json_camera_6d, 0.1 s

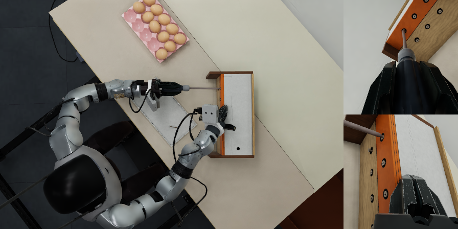R 183 -22 1093, 46 -71 53, 82 11 -56, 0. L 22 -90 1125, 100 1 -2, 1 60 80, 26. Camera 1221, 0 -4 -100
{"right": {"position": [0.183, -0.022, 1.093], "rotation": [-0.343, -0.694, -0.634, 0.818, 0.112, -0.565], "gripper": 0.000}, "left": {"position": [0.022, -0.090, 1.125], "rotation": [-0.021, 0.802, -0.597, 0.010, 0.597, 0.802], "gripper": 0.026}}

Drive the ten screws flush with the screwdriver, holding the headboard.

{"right": {"position": [0.178, -0.019, 1.107], "rotation": [-0.318, -0.710, -0.628, 0.838, 0.099, -0.537], "gripper": 0.000}, "left": {"position": [0.024, -0.089, 1.124], "rotation": [-0.017, 0.950, -0.313, 0.001, 0.313, 0.950], "gripper": 0.000}}
